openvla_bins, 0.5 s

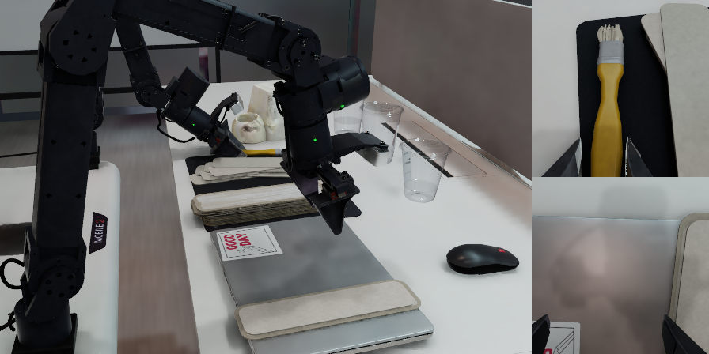R 83 50 806, 23 86 46, 30 39 -87, 80. L -57 -59 1286, 80 52 29, 7 40 -91, 32. Camera 475, 0 -92 -40

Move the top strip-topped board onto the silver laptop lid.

128 128 128 128 128 128 230 127 118 124 127 127 129 95
